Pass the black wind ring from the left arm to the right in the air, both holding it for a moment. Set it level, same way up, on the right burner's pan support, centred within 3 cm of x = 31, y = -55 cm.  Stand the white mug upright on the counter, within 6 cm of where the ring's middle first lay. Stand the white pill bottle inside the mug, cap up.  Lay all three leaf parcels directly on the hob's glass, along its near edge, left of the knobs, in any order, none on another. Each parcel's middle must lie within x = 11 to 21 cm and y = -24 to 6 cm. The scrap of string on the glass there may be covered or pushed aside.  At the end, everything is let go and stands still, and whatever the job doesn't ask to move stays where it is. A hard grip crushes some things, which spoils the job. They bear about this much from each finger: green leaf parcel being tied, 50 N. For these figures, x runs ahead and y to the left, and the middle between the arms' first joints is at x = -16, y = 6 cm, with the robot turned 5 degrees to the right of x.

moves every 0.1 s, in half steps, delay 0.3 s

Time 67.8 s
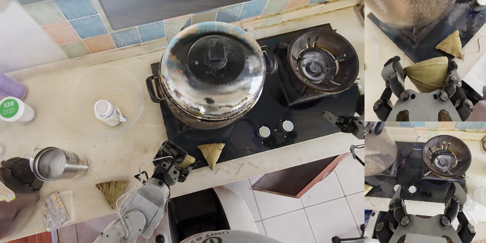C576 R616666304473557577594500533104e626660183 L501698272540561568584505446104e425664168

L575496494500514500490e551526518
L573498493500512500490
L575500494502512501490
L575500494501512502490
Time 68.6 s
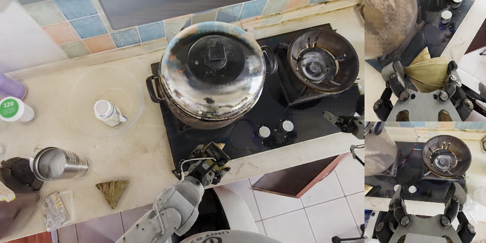C576 R616666304473557577594500533104e626660183 L531696270551560562573507432104e441673178

L569514521500510500490
L566516531500508500490
L559520539498506501490
L555520544498506501490
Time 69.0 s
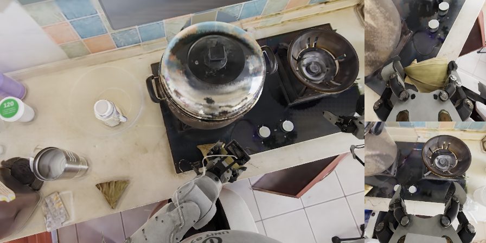C576 R616666304473557577594500533104e626660183 L545698272556560558567508426104e452675184

L550522549
L547526550500504500490e553490537
L542534548e550488536
L535540548496502499490
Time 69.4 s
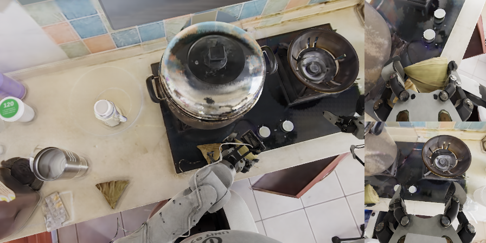C576 R616666304473557577594500533104e626660183 L557701280558560555564508424104e461674193

L521538534
L510530522
L503522509499500502516
L503512505500500500516
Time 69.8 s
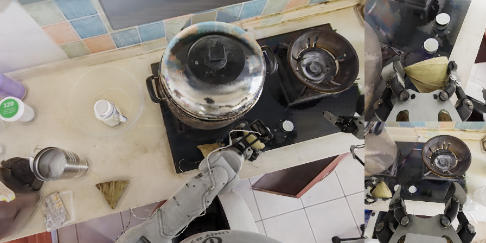C576 R616666304473557577594500533104e626660183 L565708289560560553562507422104e470672200

L503502503500500500513
hold
L500492500
L501484498
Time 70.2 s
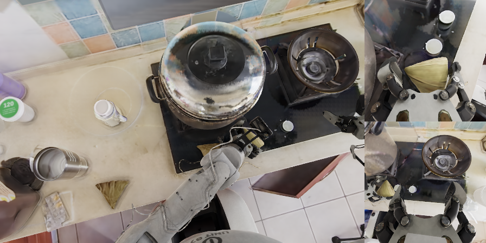C576 R616666304473557577594500533104e626660183 L566711291560560553562507422117e471671202

L500464500
L500452500e492496512
L501442502e491496514
L499442502
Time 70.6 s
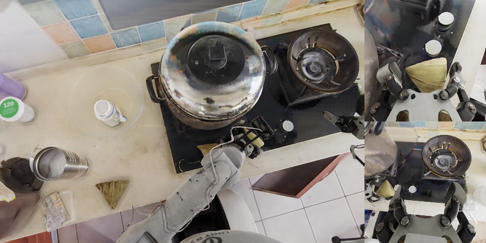C576 R616666304473557577594500533104e626660183 L566709290560561553562507422119e471671203

L500464500
L501484502
hold
hold
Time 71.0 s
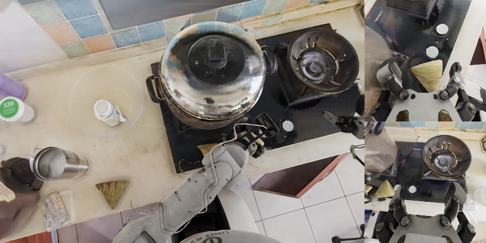C576 R616666304473557577594500533104e626660183 L566699291560561553562507422119e470670204

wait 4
L481502480500496500500
L462502459498494501500
L452506446
L451500447500498500500
L447502448499496502500
